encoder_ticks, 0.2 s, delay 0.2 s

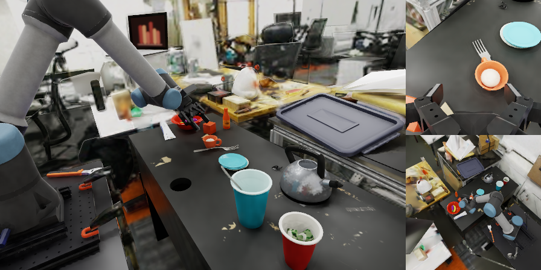R joints -163 -50 104 -159 -131 68, 626 162 84, 38 -57 -73, -84 -55 0, 85. Camera 206 -642 462, 42 80 -43, 87 -49 -9
194,1478,3235,240,553,2823,85

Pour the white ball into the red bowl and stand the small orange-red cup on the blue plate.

181,1512,3285,127,479,2811,85
